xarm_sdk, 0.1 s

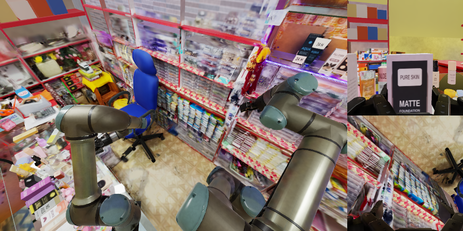R 372 -367 413, 49 -1 -87, 1 100 -1, 87. L 361 622 91, -55 83 0, 83 55 -1, 63. Camera -128 65 925, 68 -4 -73, -5 -100 1
right.set_servo_cartesian([372.3, -366.9, 413.4, -179.5, 29.4, 179.6])
right.set_gripper_position(848)
left.set_servo_cartesian([360.6, 621.7, 91.0, -58.9, -89.5, 2.6])
left.set_gripper_position(610)

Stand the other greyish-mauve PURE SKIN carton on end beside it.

left.set_servo_cartesian([360.5, 621.8, 88.4, -78.0, -89.1, 22.0])
left.set_gripper_position(785)
